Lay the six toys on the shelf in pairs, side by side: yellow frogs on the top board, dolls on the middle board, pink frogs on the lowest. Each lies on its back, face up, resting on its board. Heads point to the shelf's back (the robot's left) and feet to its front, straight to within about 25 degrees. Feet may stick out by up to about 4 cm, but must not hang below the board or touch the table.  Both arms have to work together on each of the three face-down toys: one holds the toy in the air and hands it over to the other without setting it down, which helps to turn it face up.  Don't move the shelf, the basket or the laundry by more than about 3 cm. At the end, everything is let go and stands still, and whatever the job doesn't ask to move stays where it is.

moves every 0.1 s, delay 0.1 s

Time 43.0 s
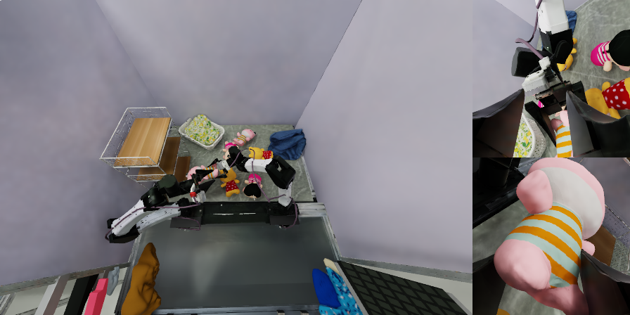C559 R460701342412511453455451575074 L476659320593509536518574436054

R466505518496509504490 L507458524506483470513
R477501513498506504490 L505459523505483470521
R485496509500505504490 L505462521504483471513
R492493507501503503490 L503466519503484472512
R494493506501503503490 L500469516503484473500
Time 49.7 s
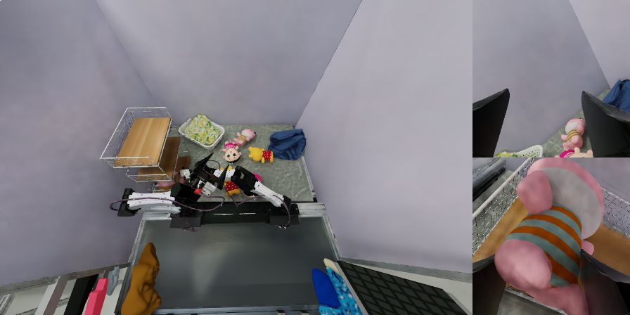C559 R405726341404510473471464589074 L485635329562448558578549461085

R497510497
R497507497
R498502498
R499498499
R499498500
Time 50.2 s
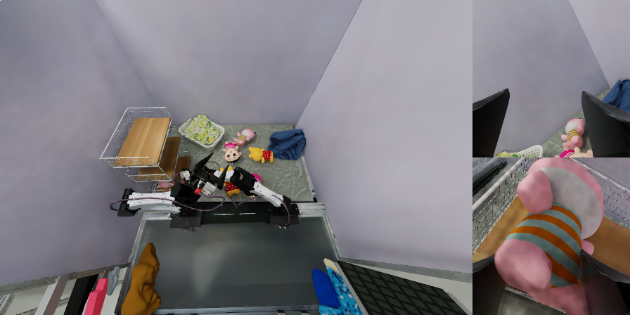C559 R405730340404511474471464589073 L485635329562448558578549461085

R499498500
R499497500
R499497500
R499498500
R499498500
R499498500
R499498500
R499498500
R500498500
R500498500
hold
R500498500
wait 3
R500499500500500500514
R500499500499500500514
R500500499499500500513
hold
R501502500
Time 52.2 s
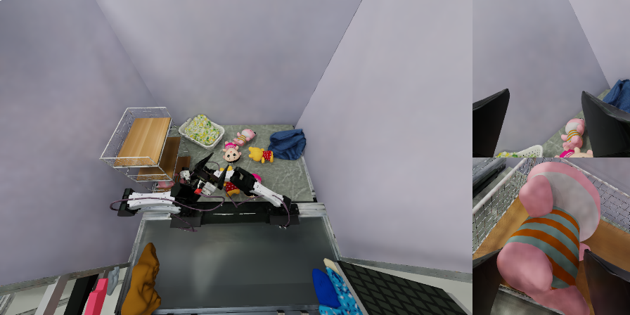C559 R404729340404510474472464589086 L485635329562448558578549461085

R501503499
R501504499
R501504499
R501504499
R501504499
R501504499
R501504499
R501504499
R501504500
R501504499
R501504499
R501504500
R501504500
R501504500
R501504500
R501504500
R501504500
R501503500
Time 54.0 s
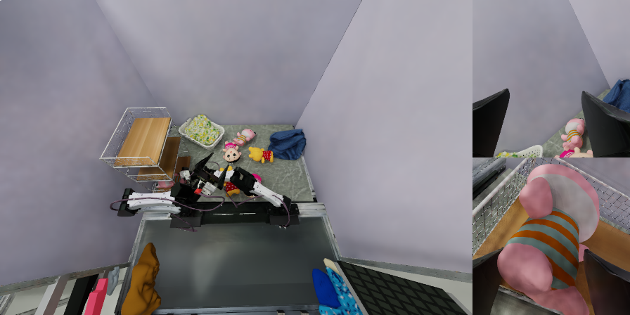C559 R404729340404510474472464589086 L485635329562448558578549461085

R501502500
hold
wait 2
R504493498
R507485497
R512478494500499499500
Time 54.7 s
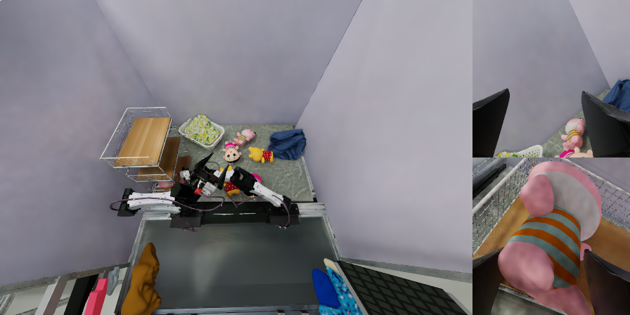C559 R405730340404511474472465589086 L485635329562448558578549461085

R515466492
R520457496500498500500
R524454500500497500500
R533459506499497498500
R541468510498496495500
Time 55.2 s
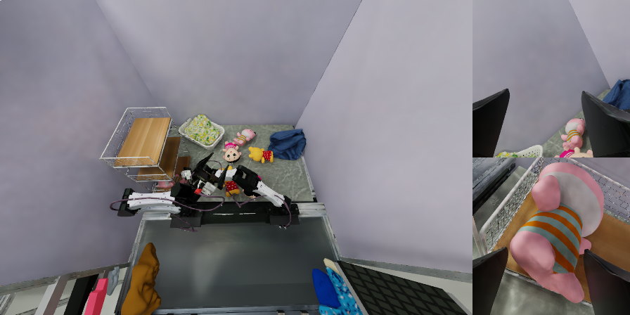C559 R411725337405515473469468590086 L485635329562448558578549461085

R536478512499497496500
R538481517499499496500
R541483516499499495500
R547484514498498493500
R548479517498499494500
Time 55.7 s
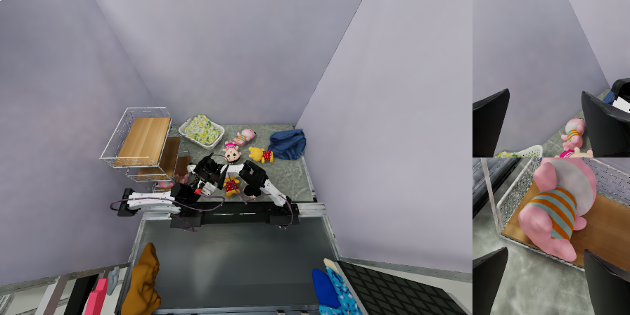C559 R423721342406522473468476592086 L485635329562448558578549461085

R549476520498500495500
R550479520498500495500
R538485512499499496500
R538489510499499495500
R540491510498499495500
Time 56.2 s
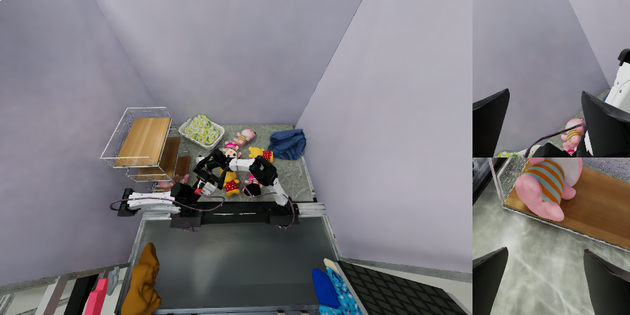C559 R438715351407528476471482594086 L485635329562448558578549461085

R547491511497499493500
R539489511498499496500
R540486512499499496500
R542488509498499495500
R548491509497499493500
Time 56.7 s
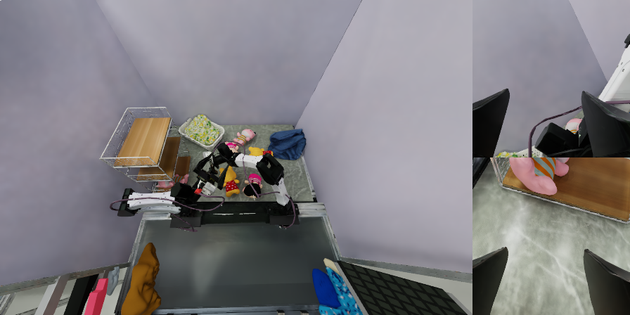C559 R450713357409534479473488596086 L485635329562448558578549461085

R540491507498499495500
R542491508498499496500
R543492505497499495500
R549493505496499494500
R540492504497499496500
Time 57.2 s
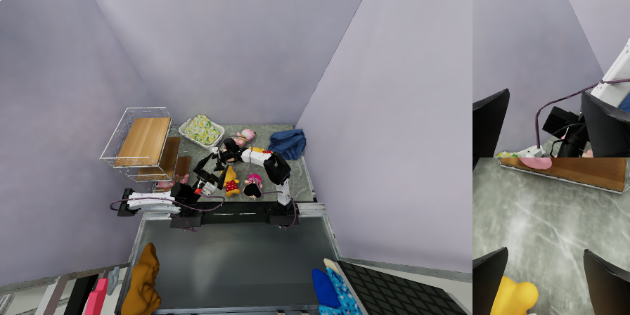C559 R464711364411541482477493597086 L485635329562448558578549461085

R541491504497499496500
R542492502497499496500
R548491504496499495500
R539489503497499497500
R540488503497499498500
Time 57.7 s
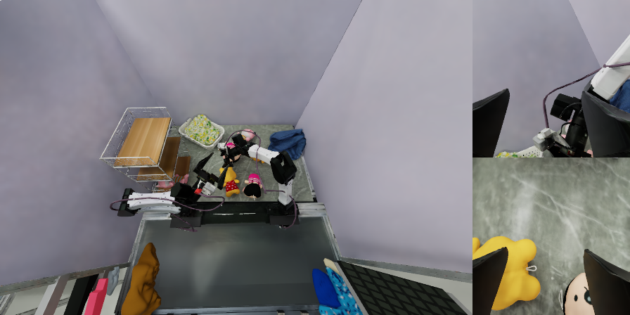C559 R478710370414548485482499598086 L485635329562448558578549461085

R538486502498499498500
R544483505498499498500
R535481504
R535480505500499500500
R536482503499499500500
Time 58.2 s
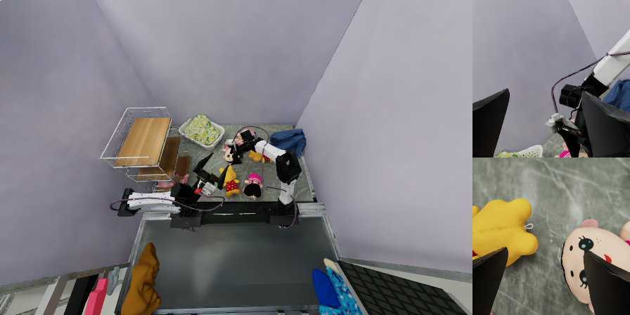C559 R493710375417555488488504599086 L485635329562448558578549461085

R542483505499500499500
R534483503
R535483503500499501500
R535484502500499500500
R541485506499500500500
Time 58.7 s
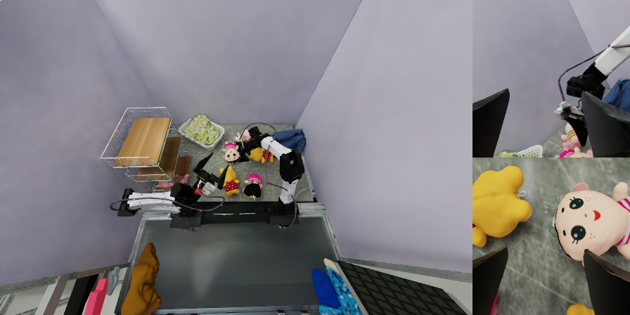C559 R506709379420559490493506600086 L485635329562448558578549461085

R533487504
R534491503498500500500
R535496501498499499500
R541498505497500498500
R533501504497500499500
